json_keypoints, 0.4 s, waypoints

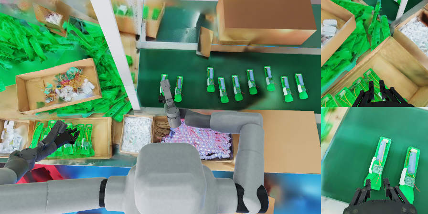R 488 24 79, 71 18 -69, 30 -95 6, 26. L 246 447 177, 59 -41 -70, -58 -82 0, 12. Camera 62 32 1210, 29 1 -96, 3 -100 0
{"right": {"points": [403.1, 2.7, 161.5, 481.0, 45.7, 77.8, 494.7, 2.0, 80.7]}, "left": {"points": [175.6, 496.6, 260.0, 237.0, 434.0, 176.5, 255.4, 460.0, 176.6]}}

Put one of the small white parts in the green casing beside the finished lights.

{"right": {"points": [356.4, -24.2, 202.2, 397.3, 35.0, 103.5, 427.7, 1.3, 106.3]}, "left": {"points": [175.9, 496.7, 260.1, 237.1, 434.1, 176.5, 255.4, 459.9, 176.5]}}
